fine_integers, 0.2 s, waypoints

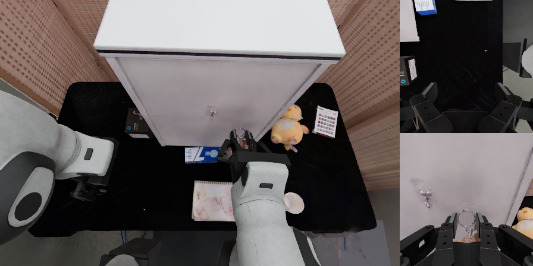R 436 -100 357, 88 4 -47, 3 -100 -4, 28. L 322 250 303, -4 -2 -100, -100 0 4, 85. Camera 263 -3 797, 37 2 -93, 8 -100 1
43626,-9976,35708,-26527,-25,-15859,2788,32248,25040,30258,21932,-21940,-257,8499

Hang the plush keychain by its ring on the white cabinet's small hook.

43873,-9059,36515,-26185,-26,-16328,44,32248,25040,30258,21932,-21940,-257,8500
